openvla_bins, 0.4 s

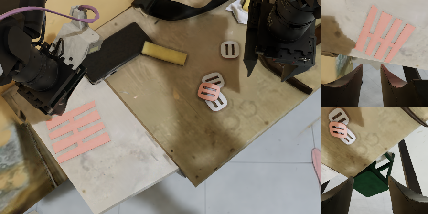R 181 -63 628, 2 26 96, 99 15 -6, 54. L -192 -7 681, 20 20 96, 76 59 -28, 27. Camera 708, -9 -41 -91

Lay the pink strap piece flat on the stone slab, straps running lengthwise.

96 130 162 113 134 138 157 136 136 150 122 139 161 76
